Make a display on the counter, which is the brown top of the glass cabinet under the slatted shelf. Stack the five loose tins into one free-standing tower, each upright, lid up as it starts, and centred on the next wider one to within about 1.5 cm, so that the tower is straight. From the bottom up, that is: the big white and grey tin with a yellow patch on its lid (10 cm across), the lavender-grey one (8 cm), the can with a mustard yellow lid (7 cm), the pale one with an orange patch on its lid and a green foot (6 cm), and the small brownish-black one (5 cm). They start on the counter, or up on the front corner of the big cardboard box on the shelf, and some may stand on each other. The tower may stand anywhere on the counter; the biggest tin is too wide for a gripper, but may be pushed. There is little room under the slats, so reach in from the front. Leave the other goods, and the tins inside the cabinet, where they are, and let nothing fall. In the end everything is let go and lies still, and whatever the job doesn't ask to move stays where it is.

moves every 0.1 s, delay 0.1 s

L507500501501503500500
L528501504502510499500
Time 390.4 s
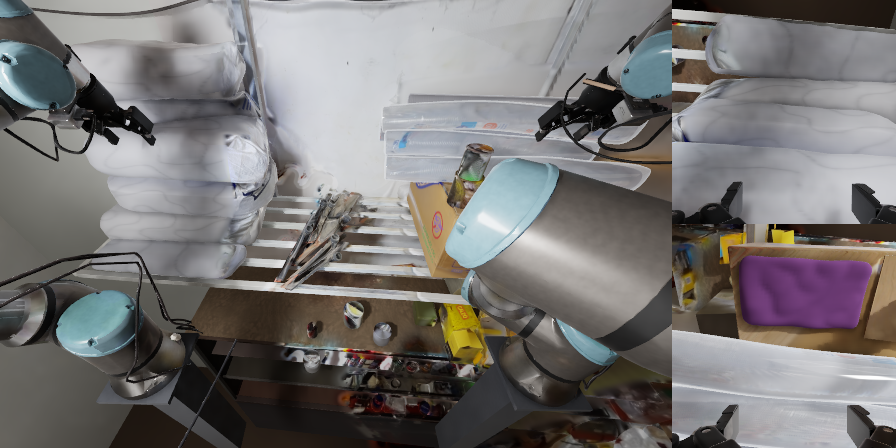C540 R636565407502588548400501503087 L374568412499589546400498502088

L558502506505520498500
L591502505507531497500
L620503499509541496500
L640503488511548495500
L613502486509539496500
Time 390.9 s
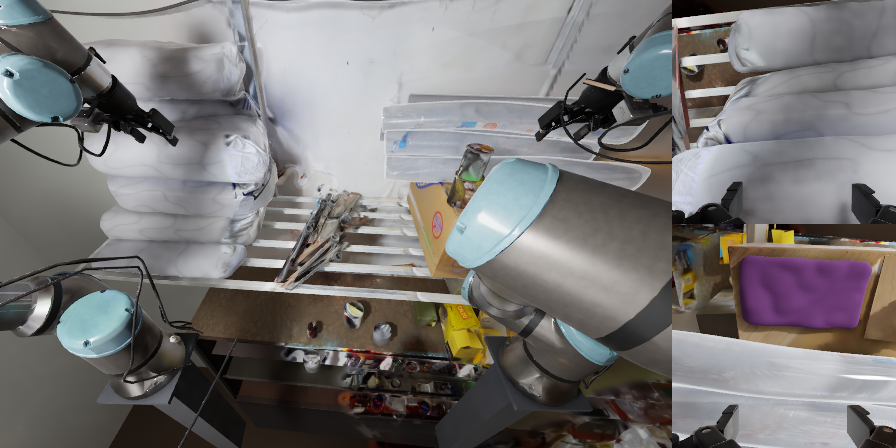C540 R636565407502588548400501503087 L397568413515586549404500529088

L614502475509540495500
L608501466508539495500
L601501461508537494500
L583501464506531495500
L557501473504521496500
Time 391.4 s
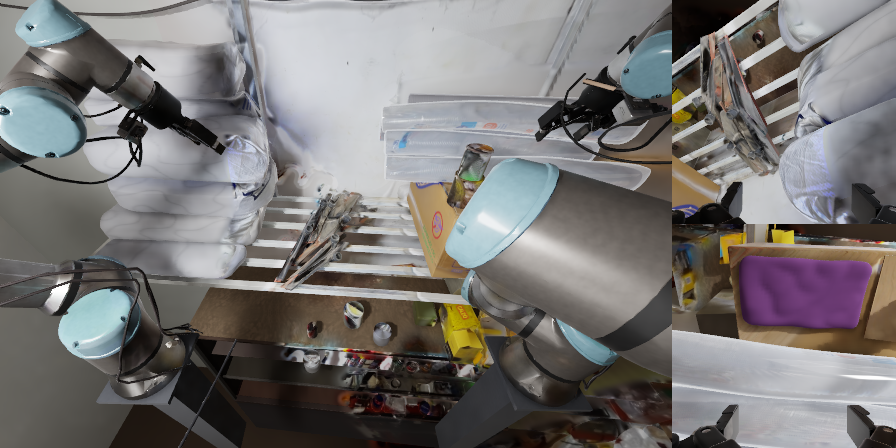C540 R636565407502588548400501503087 L430569405539580546424500565088

L534500482502513498500
L517500490501507499500
L508500495501503500500
L504500497
L502500499
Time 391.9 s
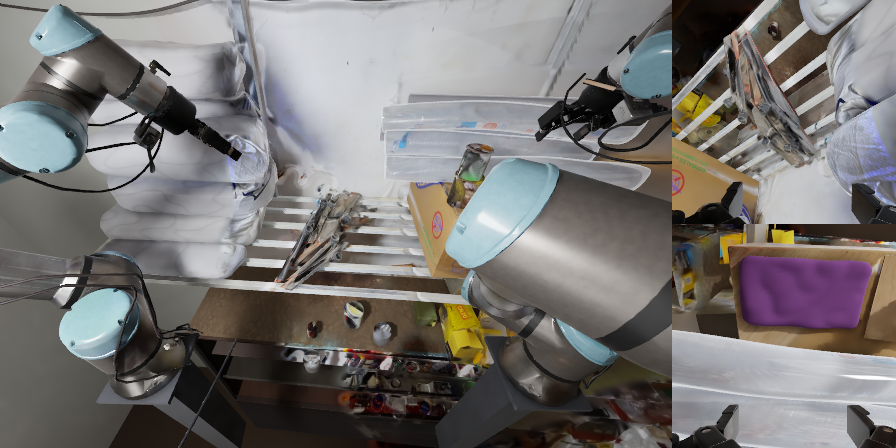C540 R636565407502588548400501503087 L438569400545578543431500573088

hold
hold
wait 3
L505498503500501499500
L521491509502502498500
L547482519504503496500
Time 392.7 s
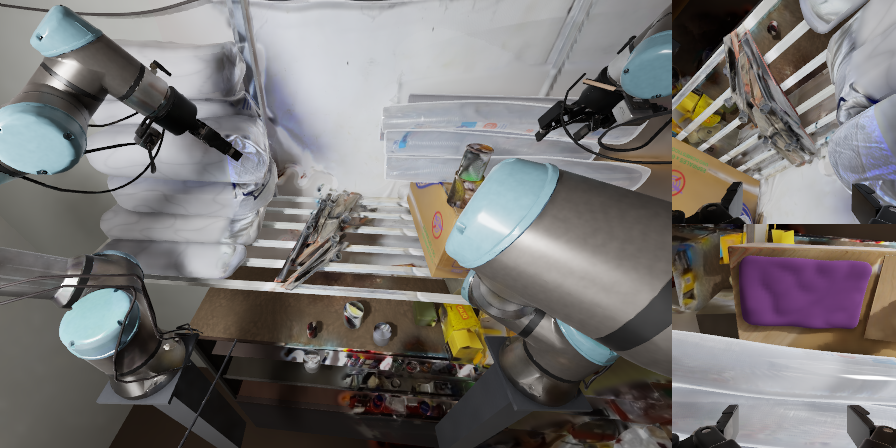C540 R636565407502588548400501503087 L439569401545578543432500573088

L580472528508505494500
L615464535510507492500
L599470529509506493500
L624469528510507491500
L648472523511508489500
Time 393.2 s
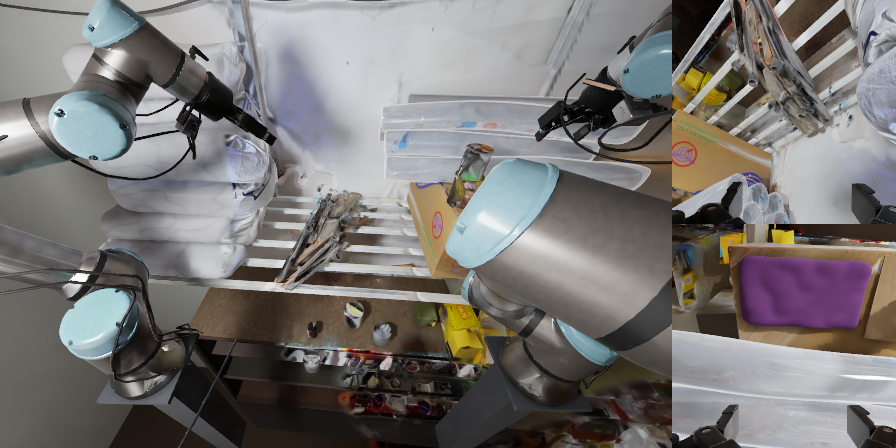C540 R636565407502588548400501503087 L465560409553571546436498577088

L623479517509507491500
L649483510510508488500
L611489504508506491500
L637494495509507488500
L604497494507505491500
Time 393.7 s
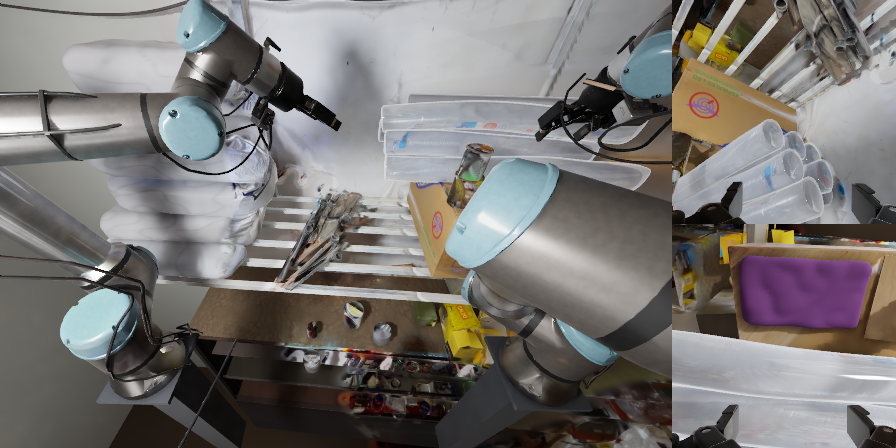C540 R636565407502588548400501503087 L508554413564559549442496581088

L630504484507506489500
L600505485505505491500
L622512474506506489500
L634520462506507487500
L609518466505506489500
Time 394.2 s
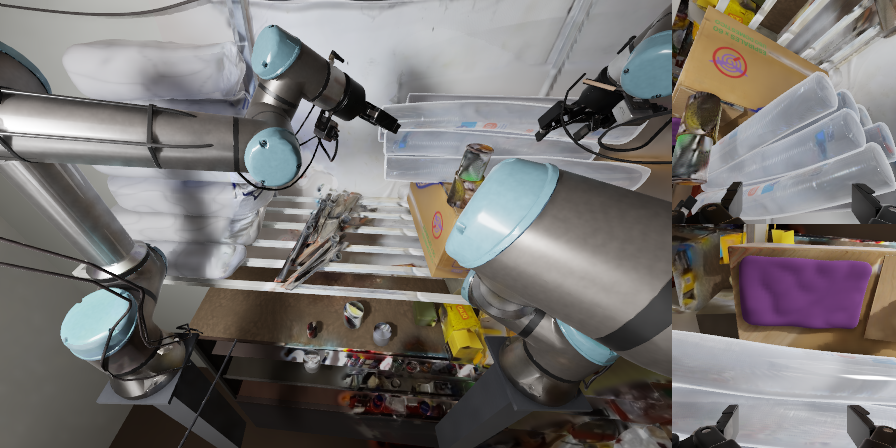C540 R636565407502588548400501503087 L539556408572550548446497584088

L613525457505506488500
L604529454504505489500
L595530453504505489500
L575526460503504491500
L551519471502503494500
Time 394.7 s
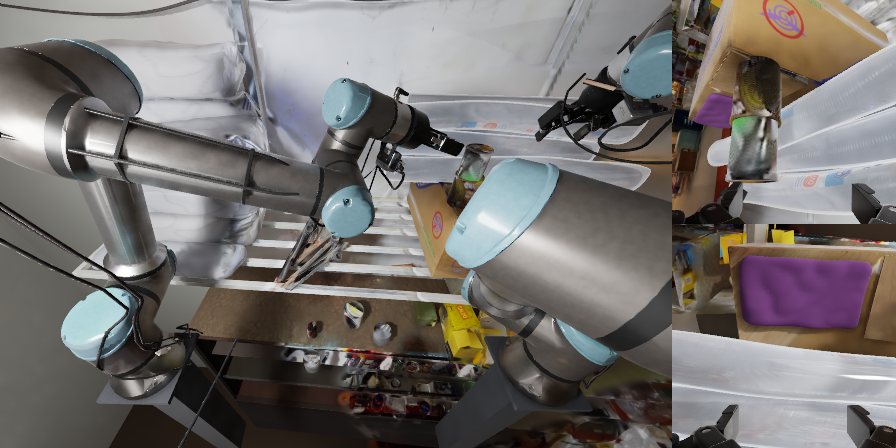C540 R636565407502588548400501503087 L571564396580539546450499587088

L530512482501502497500
L516507490
L508503495
L504502498
L502501499
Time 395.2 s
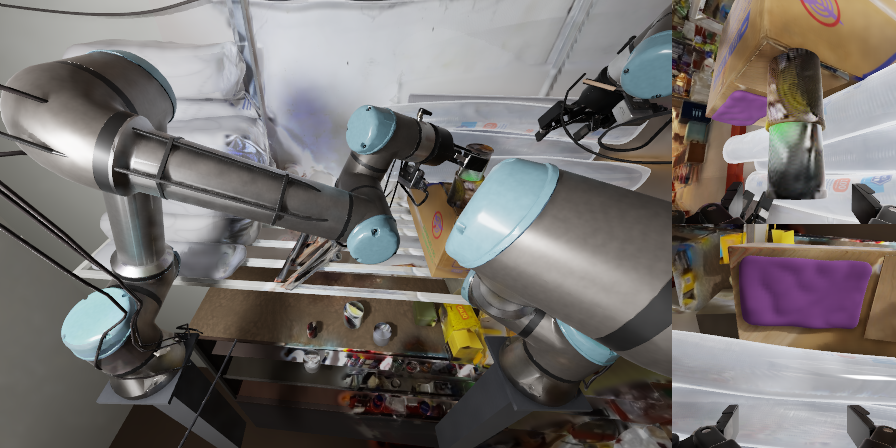C540 R636565407502588548400501503087 L578567391582536545452500588088

hold
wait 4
L504503503
L508507506
L511510509
L513512512
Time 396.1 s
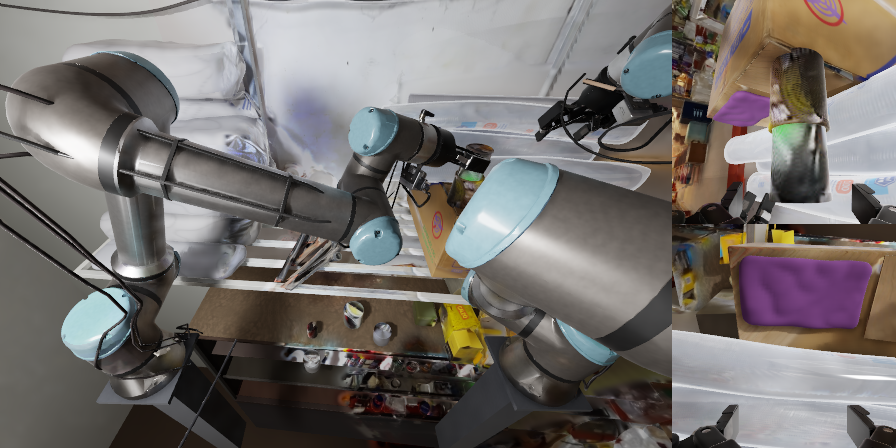C540 R636565407502588548400501503087 L580568391582536545452500588088

L514513512
L514513512
L513512511
L513509510
L513506510
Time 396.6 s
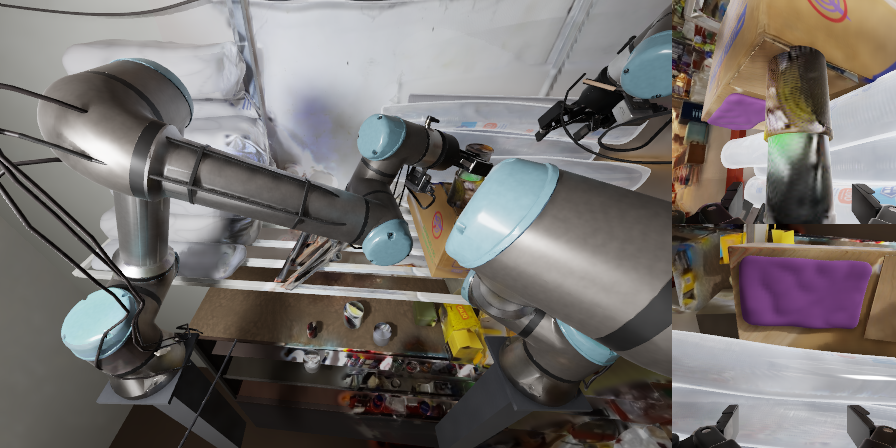C540 R636565407502588548400501503087 L584571395582536545452500588088

L512503509
L512502509
L511501508
L510501507
L509501507
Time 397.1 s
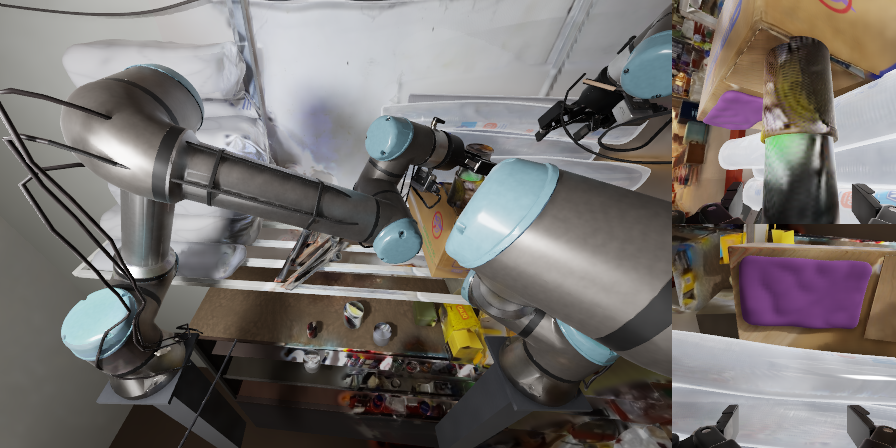C540 R636565407502588548400501503087 L588572397582536545452500588088

L507501506
L505501505500500500460
L503501504500500500460
L501501503500500500460
hold
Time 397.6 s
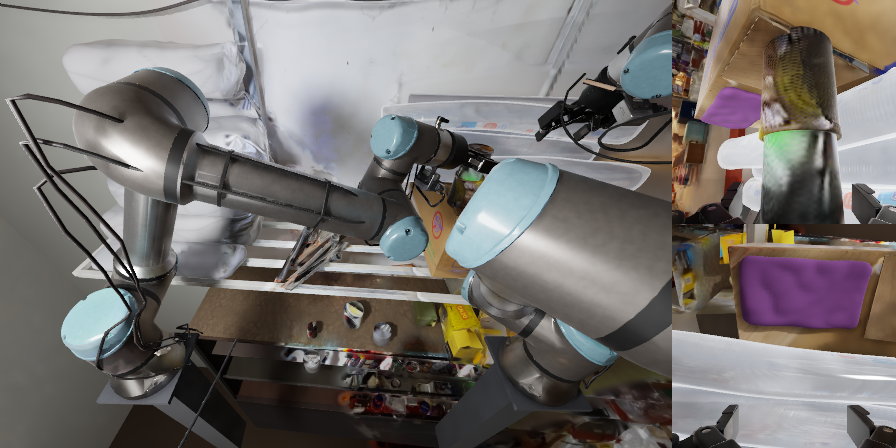C540 R636565407502588548400501503087 L589572398582536545452500588080

L500500501500499500460
L500500501500499500460
L499500501500499500460
L499500500500500500460
L500500500500500500460
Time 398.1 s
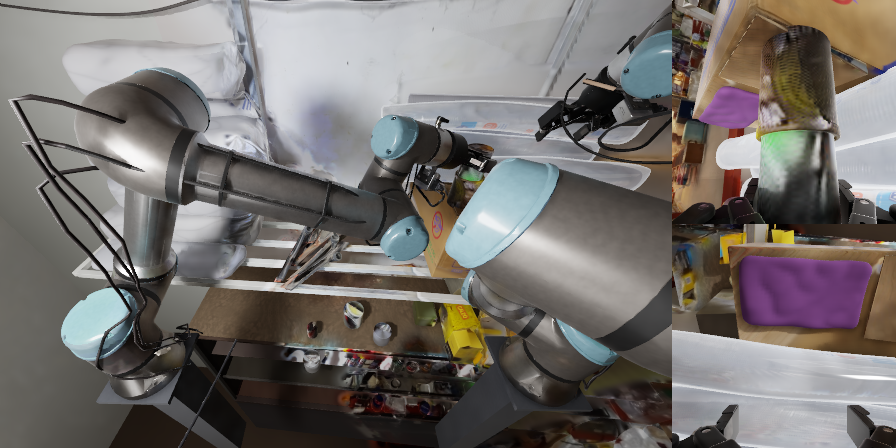C540 R636565407502588548400501503087 L589572398582536545452500588062

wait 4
L500494499
L500488499
L500482499
L500482499
L500484500
L499489500
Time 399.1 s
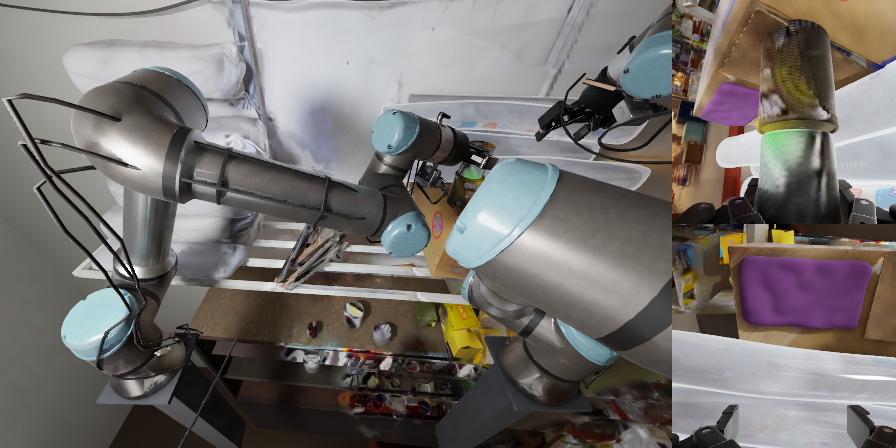C540 R636565407502588548400501503087 L590569398582536545452500588062

L499493500
L499494500
L499495500
L500496500
L500497500
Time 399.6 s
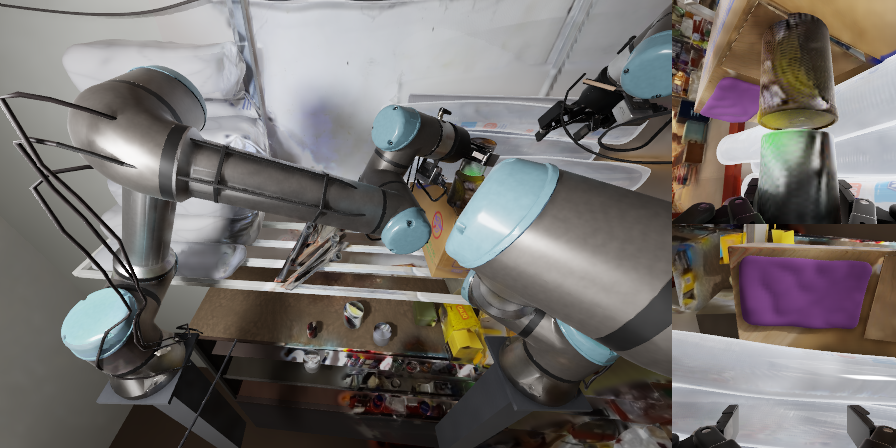C540 R636565407502588548400501503087 L589568398582536545452500588062

hold
hold
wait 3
L488500492500497499490
L460497476502491498490
L429496462503485495490
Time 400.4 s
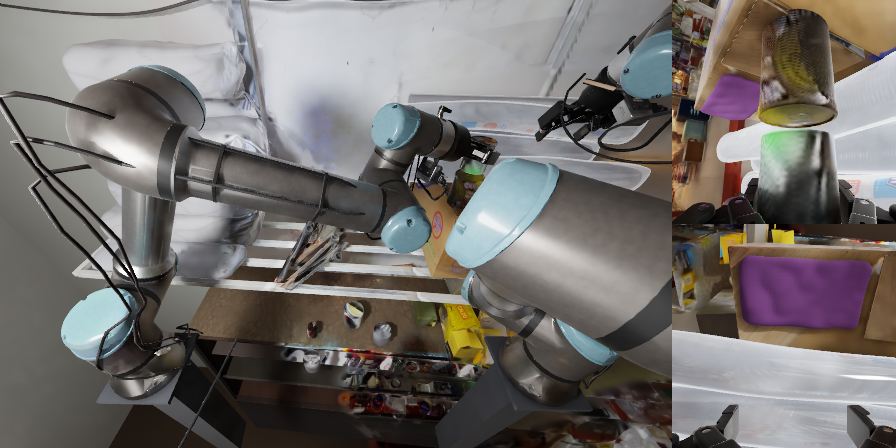C540 R636565407502588548400501503087 L588567397581535546451500587062

L419495460504484495490
L433497469503487495490
L453498480502491497490
L473500490501495498490
L486501495
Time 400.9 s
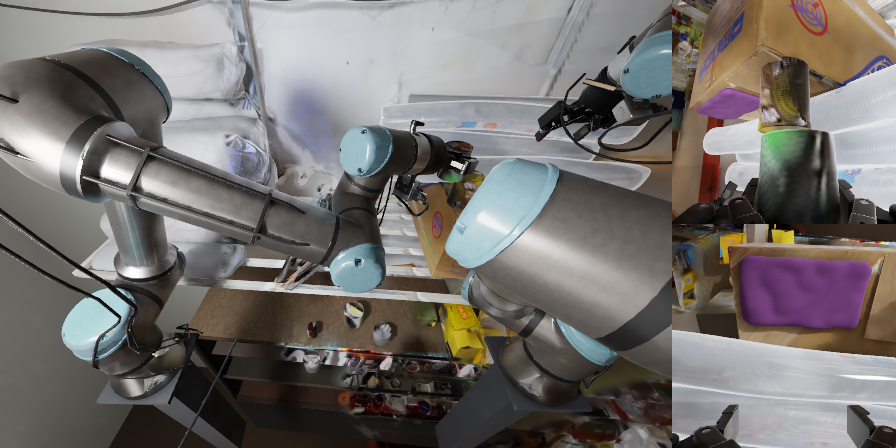C540 R636565407502588548400501503087 L569566388576530558440500580062

L494501498
L497501499
hold
hold
hold
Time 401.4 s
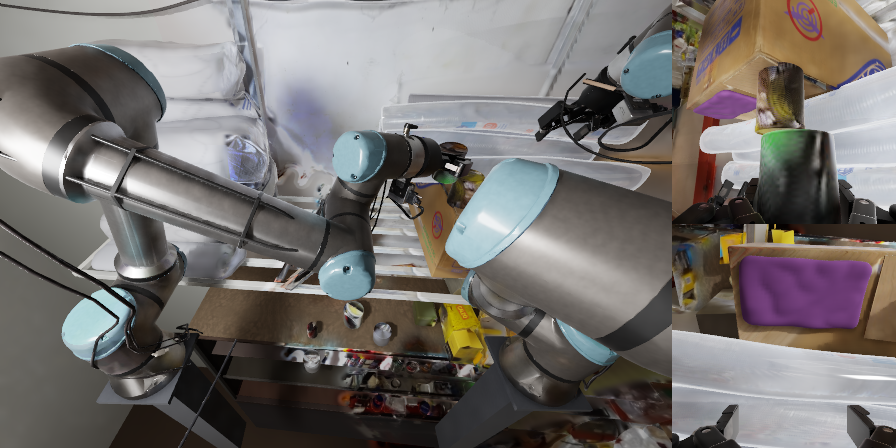C540 R636565407502588548400501503087 L567566387575530559439500579062

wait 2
L503512496
L505547483497500502490
L504596464495499504490
L496652444492498506490
L494634450493498505490
L492602462495499504490
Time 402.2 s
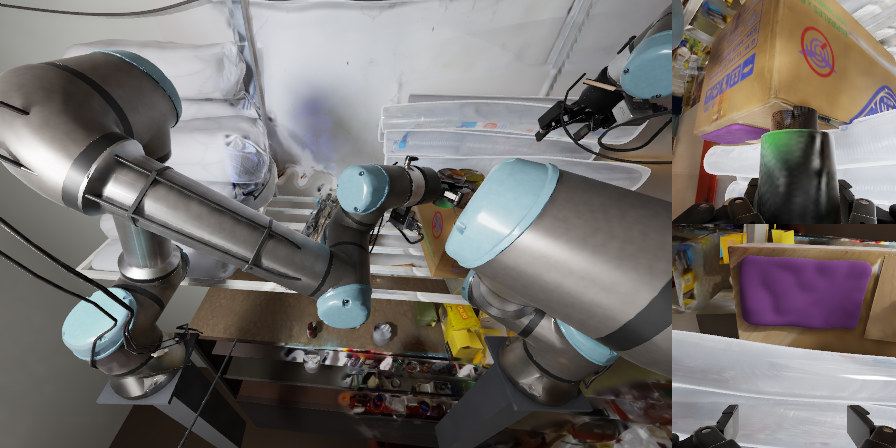C540 R636565407502588548400501503087 L568594377574536557438502578062

L477622455495498505490
L479593466496498504490
L458631453495497506490
L463604463496498505490
L439628456496497506490
